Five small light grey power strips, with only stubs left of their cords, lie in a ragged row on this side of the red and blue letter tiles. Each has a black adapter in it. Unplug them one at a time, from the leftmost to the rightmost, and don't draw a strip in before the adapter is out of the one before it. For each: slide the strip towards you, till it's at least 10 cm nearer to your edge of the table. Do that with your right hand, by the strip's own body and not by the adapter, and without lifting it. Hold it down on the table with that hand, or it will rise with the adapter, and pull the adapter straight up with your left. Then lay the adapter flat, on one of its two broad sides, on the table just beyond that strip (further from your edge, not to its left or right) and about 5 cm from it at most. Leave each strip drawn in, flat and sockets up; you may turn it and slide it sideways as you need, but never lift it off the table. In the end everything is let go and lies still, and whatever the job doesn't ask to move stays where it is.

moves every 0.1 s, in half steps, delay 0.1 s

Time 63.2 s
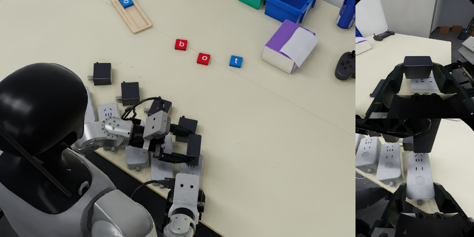C559 R508739345514557581599500483050e506691268 L511717360597523492491501400055e424719352

R497512488494500501490 L502492500
R497514488494500500490 L502490500
R499512490494500500490 L502490500
R499512490494500501490 L500492500
R499514490492502502490 L500494498
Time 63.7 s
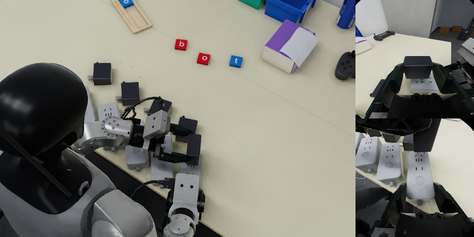C559 R508739345513557581599500484050e506691268 L512716360597523492492500400055e424719352

R499512490492500502490 L501496498
R499512488494500501490
R499512488494500501490
R497514488494500501490
R499514490492500500490
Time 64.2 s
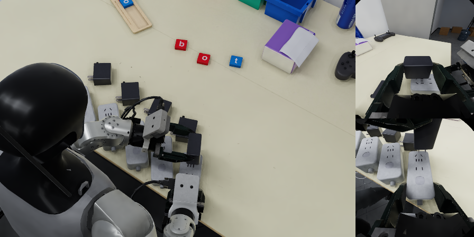C559 R508739345513557581599501484050e506691268 L512716360597522492492501400055e425719352

R499514490492502500490
R501506496496502501522 L503496503500502506506
R502500501500502500522 L506490509501504512500
R505480513510502499514 L510488514500504516500
R505472513510502499500 L510490514501502518500
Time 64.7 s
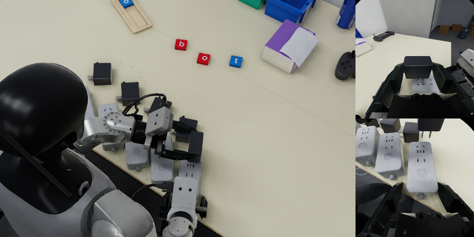C559 R507742342512562577599501484070e506690268 L513714361596525490490501401055e427718354

R505456513508502498500 L510496516500502523500
R505442511508502500500 L509498520500502525500
R516438506508504500500 L512502524501502529500
R530436505508506500500 L513510526500502531500
R550442504510512499500 L513514528500502533500
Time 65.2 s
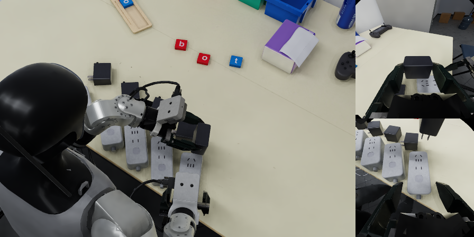C559 R509734341513562577599500484071e508684267 L517712365590542488485503401055e438711363

R565450502510516499500 L512518530501502535500
R579464501512522499500 L511520526502500531500
R590476498509526496500 L508522525501498527500
R588482496509524496500 L505520521502498522500
R558484500509516496500 L507522519502502522500
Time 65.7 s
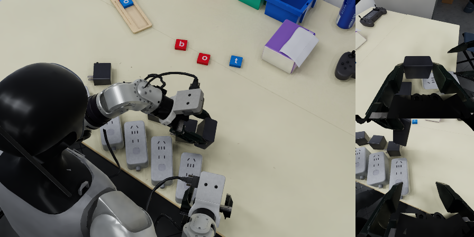C559 R522730339522562576596501472071e509677266 L520715368580559487483502401055e445704370

R532484504509508496500 L507524521504502522500
R515484509508504498500e505494503 L507530521504500524500
R513484509507504496500e507492504 L507534521504500522500
R511486510507504496500 L504540517504500522500
R510488508506504499500 L504542517505500519500
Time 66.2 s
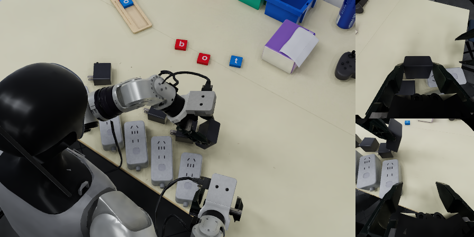C559 R526730338526560575594501467071e509676266 L522722371567573487479501402055e450698371

R508490506 L502548514504500517500
R507492504 L502552514504500516500
R505494503 L507546511504500509500
L513538511
L518528512
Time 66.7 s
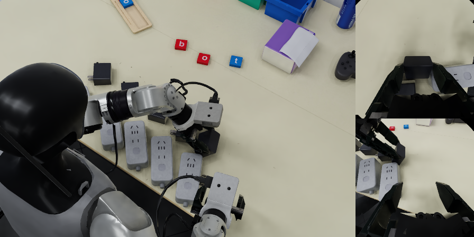C559 R527729339527559576594501466071e509676266 L523732370560578485477499403056e453696370

L512532514503494503500
L508530515501494506500
L504530517501492506500
L499532519501492506500
L496530517501492506500
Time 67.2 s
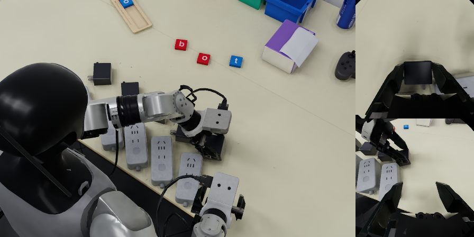C559 R527729339527559576594501466071e509676266 L528737369561578485476501403056e457694367

L498522515501494506500
L496524516502494508500
L495516514500494508515
L495508514500492508515
L501486512501494504509
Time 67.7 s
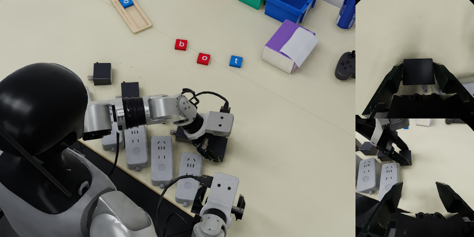C559 R527729338527559576594501466071e509676266 L529739369560579486477501403064e459692365

L506474509
L497462511
L492448510
L478440512502500500508
L464448513500500502508
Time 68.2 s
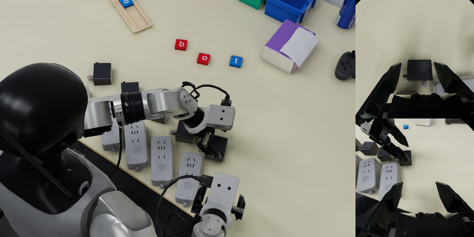C559 R527729338527559576594501466071e509676266 L528732370560579487478501403073e458691367

L466456513
L469464508
L471472507
L474478511
L480480509
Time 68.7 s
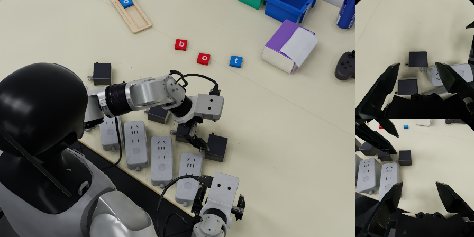C559 R527729338527559576594501466071e509676266 L521725372559579487477501403076e453693372

L482484511
L485486512
L485486512
L485486512
L485488512
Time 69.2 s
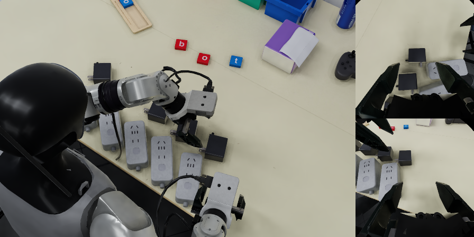C559 R527729338527559576594501466071e509676266 L518723372559579487477501403076e451694374

L490490511
L495494512
L497494511
L499496511
L499496511
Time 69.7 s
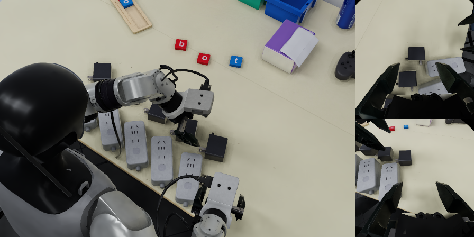C559 R527729338527559576594501466071e509676266 L517722372559579487476501403076e450694375

L499496513
L499496511
L500496508
L501496506
L501498504
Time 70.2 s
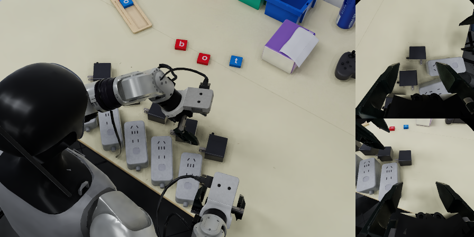C559 R527729338527559576594501466071e509676266 L517722373559579487478501403076e450694375

hold
hold
hold
hold
hold
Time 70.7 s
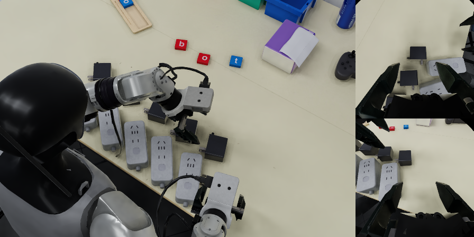C559 R527729338527559576594501466071e509676266 L517721374559579487478501402076e450693376

hold
hold
hold
hold
hold
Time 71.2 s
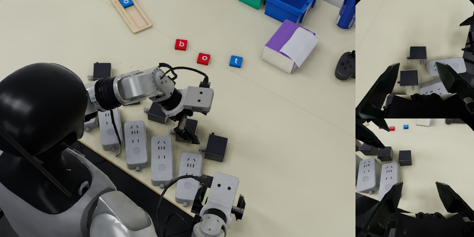C559 R527729338527559576594501466071e509676266 L517721374560579487478501402076e450693376

hold
hold
hold
hold
hold
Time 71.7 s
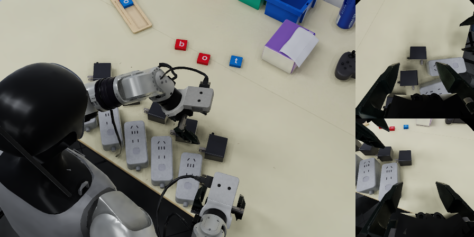C559 R527729338527559576594501466071e509676266 L517721374560579487478501402076e450693376

done
